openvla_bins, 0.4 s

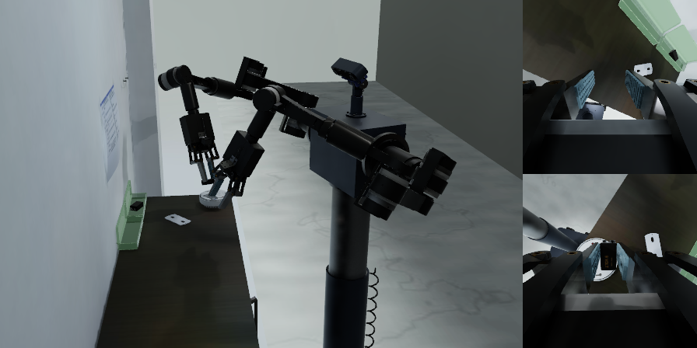R -172 7 1981, 24 97 -5, -79 16 -60, 24. L -124 70 1750, -46 80 38, -56 -60 58, 47. Base. Head 0 40. Camera 793, 0 -94 -34

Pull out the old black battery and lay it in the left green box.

128 128 128 128 128 128 41 128 129 121 132 127 125 149 128 128 128 128 128
